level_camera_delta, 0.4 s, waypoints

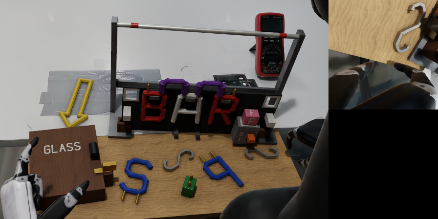R 371 686 585, -17 96 22, -50 -28 82, 31, tips -6 86 169, -6 140 177, -16 96 119, -34 97 119, -51 98 109. L -118 551 418, 51 -13 85, -75 -54 37, 95, tips -16 66 170, -18 177 172, 1 103 122, 22 107 121, 38 110 118. Camera 719, 7 70 71, 99 -10 0

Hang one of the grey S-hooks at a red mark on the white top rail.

R473497512463528533504t500501500i500500500 L500500500500500500500
